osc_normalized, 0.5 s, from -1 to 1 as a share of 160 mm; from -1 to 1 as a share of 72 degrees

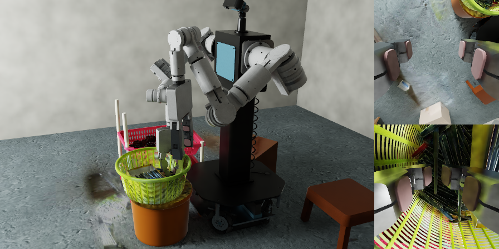R 385 14 343, 1 0 -100, 100 7 1, 29. L 459 415 673, -5 1 -100, -69 -73 3, 102. Camera 901 1675 1273, -32 -88 -34, -94 34 0

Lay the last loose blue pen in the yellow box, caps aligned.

[0.000, 0.005, -0.079, 0.003, 0.005, -0.001, 0.73, 0.000, 0.000, 0.000, 0.000, 0.000, 0.000, -1.00]
